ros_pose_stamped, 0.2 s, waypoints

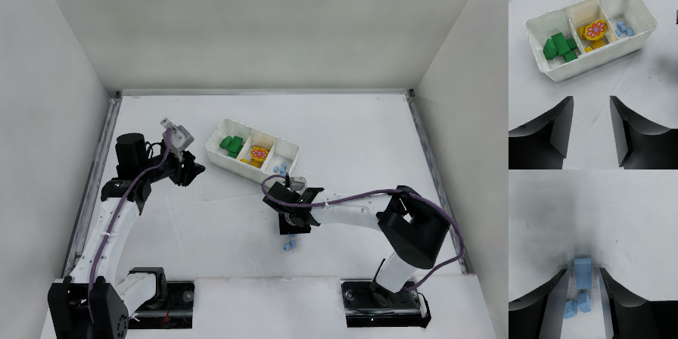R 193 -76 17, 37 0 -93, 4 -100 1, 32. L 305 192 218, 61 -71 -36, -75 -66 2, 41. Camera -173 42 969, 52 -1 -86, -1 -100 0
right_pose: {position: {x: 0.1932, y: -0.0758, z: 0.0170}, orientation: {x: 0.982, y: 0.022, z: 0.186, w: 0.003}}
right_gripper: {position: 0.0325}
left_pose: {position: {x: 0.3049, y: 0.1924, z: 0.2176}, orientation: {x: 0.753, y: -0.336, z: 0.513, w: 0.240}}
left_gripper: {position: 0.0406}

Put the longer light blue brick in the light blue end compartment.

right_pose: {position: {x: 0.1925, y: -0.0758, z: 0.0202}, orientation: {x: 0.982, y: 0.021, z: 0.185, w: 0.003}}
right_gripper: {position: 0.0000}
left_pose: {position: {x: 0.3049, y: 0.1925, z: 0.2174}, orientation: {x: 0.753, y: -0.335, z: 0.513, w: 0.240}}
left_gripper: {position: 0.0401}
